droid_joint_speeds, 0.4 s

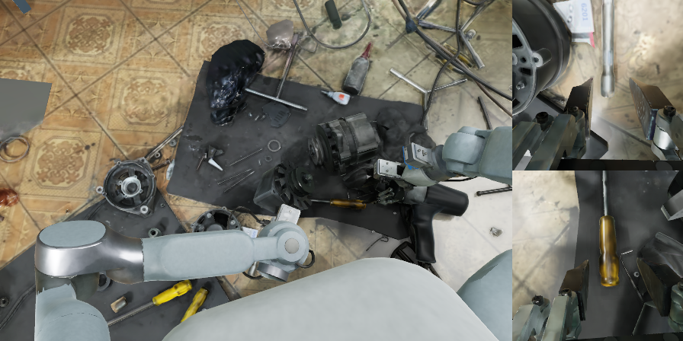R joints 0 19 -94 82 46 9 -29, 287 -341 89, 9 51 -86, 91 -39 -13, 45. L joints 15 -79 78 -96 -124 27 -79, 219 -38 86, 9 10 -99, -61 -78 -14, 31. Camera 100 13 1183, 29 -9 -95, -31 -95 0

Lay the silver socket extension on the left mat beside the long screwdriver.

[0.00, 0.00, 0.00, 0.00, 0.00, 0.00, 0.00, 0.56, 0.05, -0.07, 0.23, 0.36, 0.20, -0.06, 0.40, 0.70]
